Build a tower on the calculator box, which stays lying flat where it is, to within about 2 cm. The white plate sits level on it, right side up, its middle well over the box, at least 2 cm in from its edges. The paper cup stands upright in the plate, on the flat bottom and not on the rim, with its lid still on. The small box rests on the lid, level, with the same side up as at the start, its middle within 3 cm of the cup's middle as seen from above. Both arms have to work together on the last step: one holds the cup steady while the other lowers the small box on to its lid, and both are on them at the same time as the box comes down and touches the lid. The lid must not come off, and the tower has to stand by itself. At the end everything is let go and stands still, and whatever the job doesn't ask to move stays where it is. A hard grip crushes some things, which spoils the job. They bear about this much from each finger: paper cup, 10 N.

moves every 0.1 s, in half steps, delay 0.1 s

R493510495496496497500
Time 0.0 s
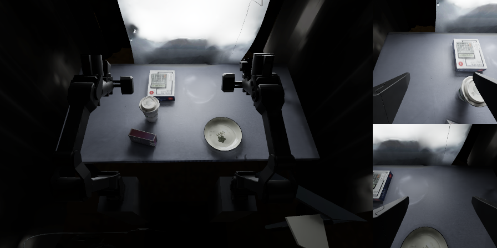C561 R551655387499562578600500501087 L427664387500567574600500500085

R472542479487484489500
R450578454477470474500
R434612429469454460500
R429632404464442451500
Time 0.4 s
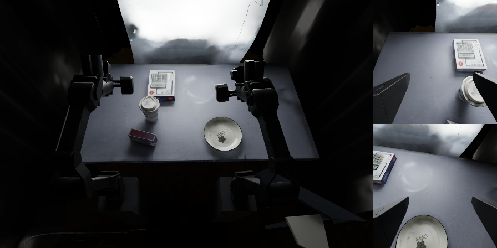C561 R542669379496573568597486521087 L427664387500567574600500500085

R439644383461432446500
R455642372461426441500
R477634369463424440500
R496616379468424445500
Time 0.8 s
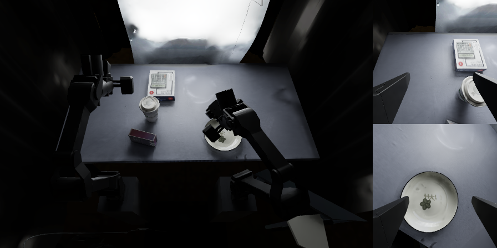C561 R532696354499590544563466570087 L427664387500567574600500500085

R512596396473432451500
R516570421482448462500
R514540454490468478500
R507514483495488491500
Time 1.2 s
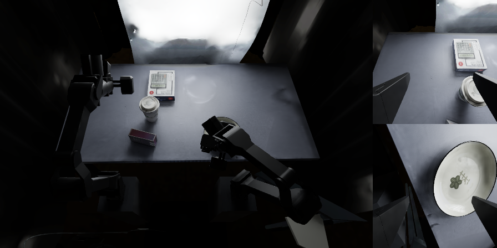C561 R534711337509594532523467592087 L427664387500567574600500500085

hold
hold
hold
hold
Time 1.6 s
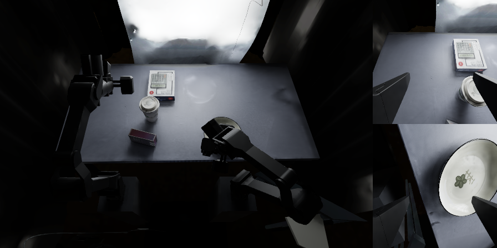C561 R534711337509595531521467592087 L427664387500567574600500500085

R504504500504498500460
R508510498506494499460
R512518500512490498460
R514522501517488498475
R515524503518488499500
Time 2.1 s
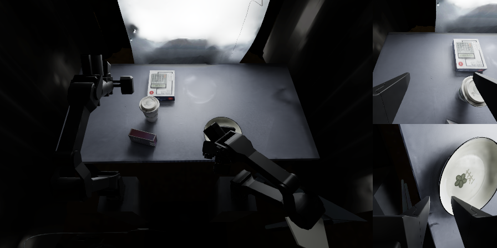C561 R537714337508592539516460590027 L427664387500567574600500500085

R511518503513490500500
R508520507513490500500
R508522510517488498500
R508526511517488498500
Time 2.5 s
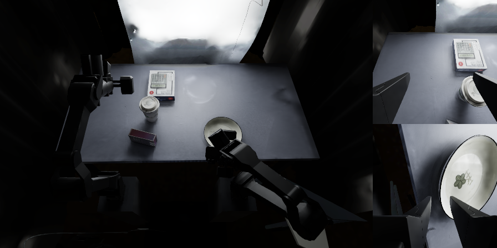C561 R539718337505587549508451587026 L427664387500567574600500500085

R508518510512490498500
R503518510512492500500
R501518511512490500500
R501518511507494501500
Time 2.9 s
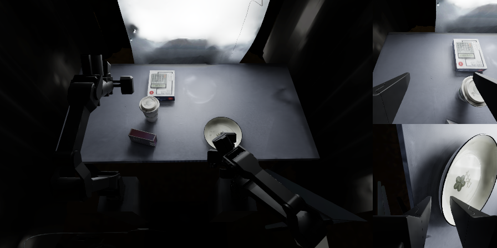C561 R540722339503582556503443582026 L427664387500567574600500500085

R500512509
R501508506500500500474
R500506504500500500474
R499504503500500500488
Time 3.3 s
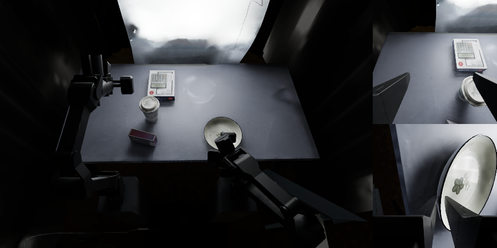C561 R540724341501581558502442581003 L427664387500567574600500500085

hold
hold
hold
R499494498
R500486500500498500497
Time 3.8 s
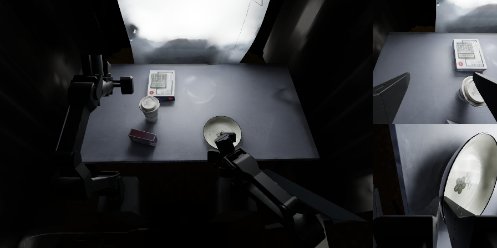C561 R540724341501581558502442581003 L427664387500567574600500500085

R496470505500494500497
R490460510502492499497
R482454517502492499497
R477456521500492500497
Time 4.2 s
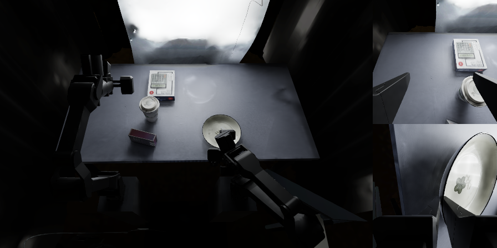C561 R538718342500582557497443582003 L427664387500567574600500500085

R483470519
R487482514
R494492506
R497494504
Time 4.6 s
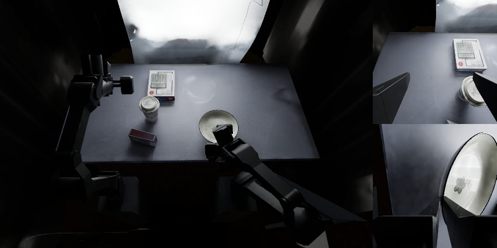C561 R535714345498582557495443582003 L427664387500567574600500500085

hold
hold
R497496504
R490488510501498502497
R480476522501494502497
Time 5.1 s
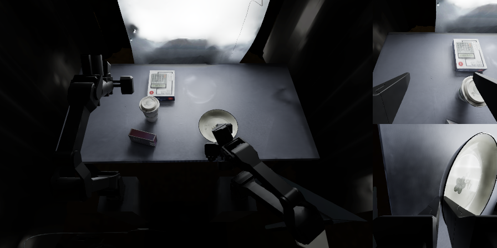C561 R535713346498582557495443582003 L427664387500567574600500500085

R467462536501490502497
R457456546500488500497
R447452558501486502497
R438452570501482502497
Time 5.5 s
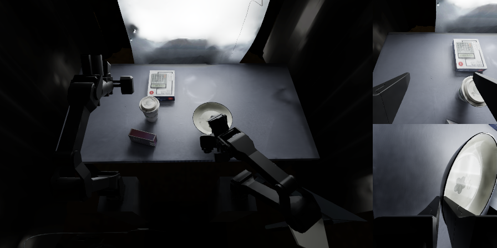C561 R527705355494583556490444582003 L427664387500567574600500500085

R431454583501480502497
R423460592501480502497
R419470599501480502497
R415480603501478502497
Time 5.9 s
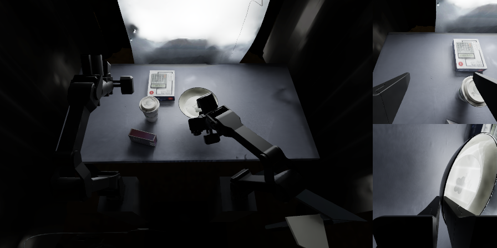C561 R512698372485583554479444580003 L427664387500567574600500500085

R414490606504478503497
R416502605504478503497
R420514603504480503497
R423524597503480501497
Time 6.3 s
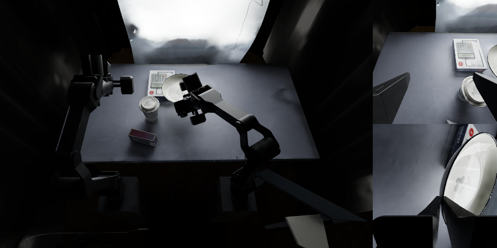C561 R496700393476582552468443575003 L427664387500567574600500500085

R432528589505482502497
R440532578505484502497
R450534566504486503497
R460530552503488501497
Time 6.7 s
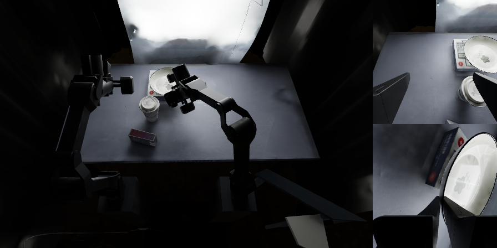C561 R484708409469581550461441571003 L427664387500567574600500500085

R471522539503492501497
R485512522
R494504510
R497496504
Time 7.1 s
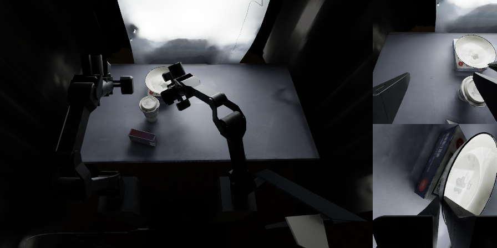C561 R480712414468581550458441569003 L427664387500567574600500500085

hold
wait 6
R499508498
R502518495
R503520496
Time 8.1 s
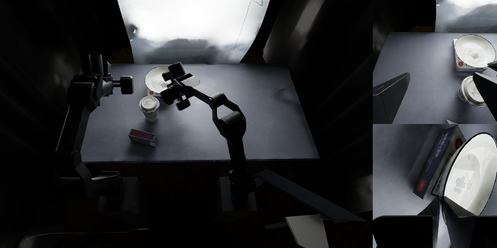C561 R480713413467580550458440568003 L427664387500567574600500500085

R501518497
R500512500
R500508500
R501506497499500498517
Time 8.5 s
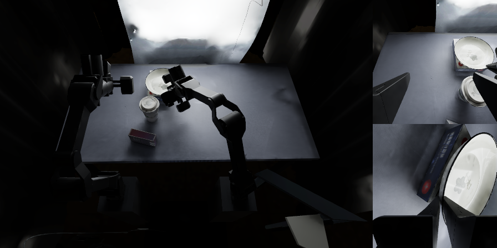C561 R480715413467580550458440568003 L427664387500567574600500500085

R504504498499500498517
R502502499500500500515
hold
R504498495
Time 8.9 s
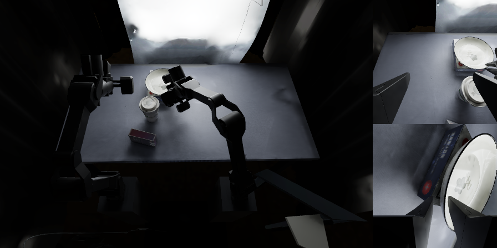C561 R480715413467580550458440568020 L427664387500567574600500500085

R507490492
R510476485
R514468479
R525444462498500501540
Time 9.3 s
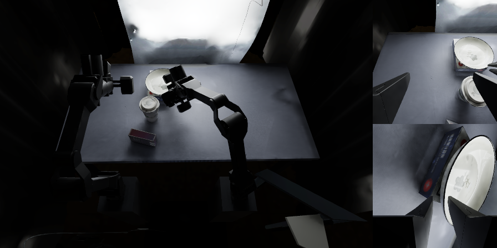C561 R482711411467580550458440568020 L427664387500567574600500500085

R532422451500500500540
R537412446500500500540
R536414444500500500530
R536414444499500498517
